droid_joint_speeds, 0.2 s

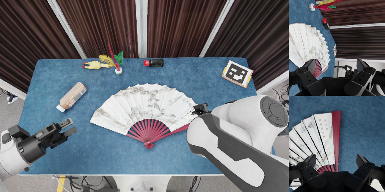R joints 8 -8 -2 -160 26 158 3, 406 -201 132, 13 18 -97, -90 -39 -19, 85. L joints 26 -10 17 -169 -84 104 26, 356 262 211, 65 -73 -21, 10 -19 98, 85. Camera 242 1 779, 39 3 -92, 6 -100 -1

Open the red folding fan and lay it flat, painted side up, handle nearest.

done
